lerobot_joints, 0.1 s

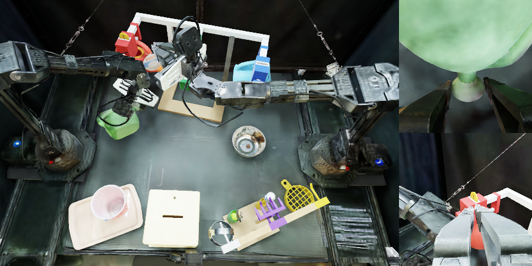R joints -2 11 -3 -100 42 104, 157 111 383, 66 75 0, 75 -66 0, 0. L joints 31 5 27 9 70 136, 183 232 65, 1 27 -96, 36 90 26, 36. Camera -317 -1 840, 45 -1 -89, 2 -100 2
{"right_j1.pos": -2.4, "right_j2.pos": 10.5, "right_j3.pos": -3.2, "right_j4.pos": -100.2, "right_j5.pos": 41.5, "right_j6.pos": 103.6, "right_grip.pos": 0, "left_j1.pos": 30.5, "left_j2.pos": 5.2, "left_j3.pos": 26.8, "left_j4.pos": 9.2, "left_j5.pos": 70.4, "left_j6.pos": 136.4, "left_grip.pos": 58}

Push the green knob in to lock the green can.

{"right_j1.pos": -2.4, "right_j2.pos": 10.5, "right_j3.pos": -3.2, "right_j4.pos": -100.2, "right_j5.pos": 41.5, "right_j6.pos": 103.6, "right_grip.pos": 0, "left_j1.pos": 29.9, "left_j2.pos": 3.8, "left_j3.pos": 26.7, "left_j4.pos": 8.9, "left_j5.pos": 70.5, "left_j6.pos": 136.3, "left_grip.pos": 0}
